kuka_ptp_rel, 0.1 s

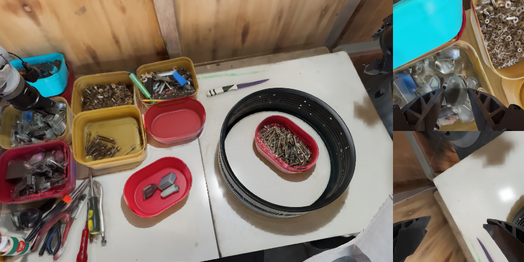R joints -133 59 60 -66 -91 14 -39, 494 -579 249, 40 -14 -91, -78 47 -42, 79. L joints -20 -67 78 -52 -117 44 -32, 551 336 93, 9 -4 -100, -37 -93 0, 31. Camera 105 -49 775, 41 -7 -91, -17 -99 0

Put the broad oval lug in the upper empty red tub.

R: GRIP(78.4)
L: PTP_REL {A1 -4.78, A2 0.36, A3 0.30, A4 -6.53, A5 0.25, A6 0.04, A7 1.49}
L: GRIP(0.0)
